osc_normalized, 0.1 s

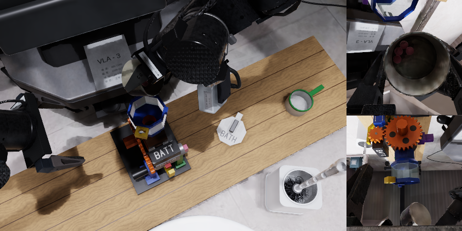R 206 -108 378, -2 61 -79, -100 -6 -2, 100. L 191 41 448, -9 -56 -82, 46 -76 46, 58. Camera 427 4 912, -33 12 -94, 34 94 0

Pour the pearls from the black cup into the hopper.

[0.000, 0.000, 0.000, 0.000, 0.000, 0.000, -0.99, -0.008, -0.070, -0.049, -0.046, 0.056, 0.014, 0.67]
